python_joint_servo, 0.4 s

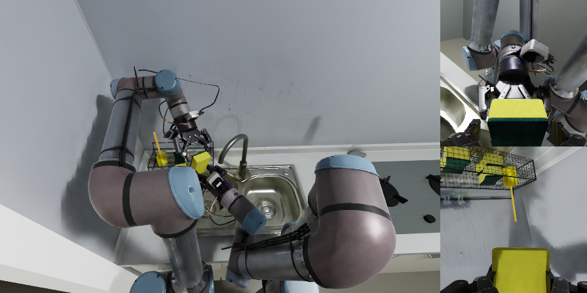R joints -17 -92 -150 58 57 17, 391 86 326, 77 64 -5, -61 76 24, 56. L joints -83 -108 -66 -147 74 -29, 405 82 368, -71 -35 -61, -59 77 24, 88. Camera -62 7 957, 67 -1 -75, -2 -100 -1
right.servo_j([-0.295, -1.607, -2.624, 1.019, 0.992, 0.294])
right.gripper.move(0.056)
left.servo_j([-1.452, -1.888, -1.157, -2.569, 1.299, -0.506])
left.gripper.move(0.088)

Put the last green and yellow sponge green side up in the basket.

right.servo_j([-0.295, -1.607, -2.624, 1.019, 0.991, 0.294])
right.gripper.move(0.016)
left.servo_j([-1.461, -1.855, -1.223, -2.534, 1.292, -0.512])
left.gripper.move(0.044)
